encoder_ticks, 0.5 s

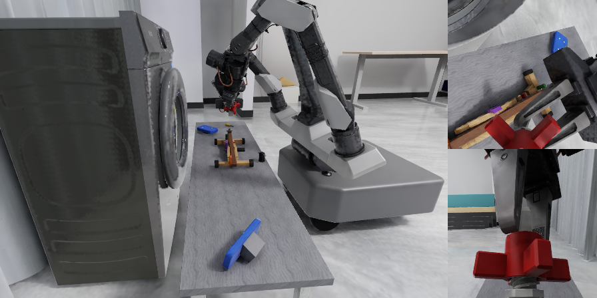R joints 37 117 -40 -67 47 -31, 291 27 534, 5 98 -17, 100 -5 0, 19. L joints -35 96 -73 27 -22 -4, 294 70 579, -2 -63 -78, -48 -68 56, 41. Camera 451 1023 770, -12 -92 -37, -99 13 -1
2466,3383,1588,1291,2581,1690,19,1647,3140,1214,2358,1803,1999,41

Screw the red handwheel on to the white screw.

2465,3382,1583,1295,2583,1692,0,1651,3140,1218,2358,1803,1305,42
